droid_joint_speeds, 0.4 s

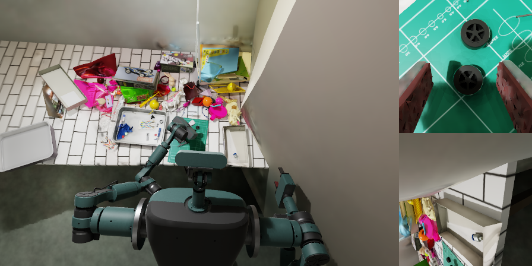R joints 99 -100 74 143 -20 -58 -88, 249 -414 174, 76 0 -65, -65 0 -76, 86. L joints -154 -118 118 -73 9 75 11, 537 62 45, 33 -33 -88, -70 -71 0, 39. Camera 46 1 1324, 34 1 -94, 6 -100 1

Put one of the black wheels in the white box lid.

[0.00, 0.00, 0.00, 0.00, 0.00, 0.00, 0.00, 0.00, 0.01, -0.01, 0.00, 0.05, 0.01, -0.05, -0.01, 0.56]
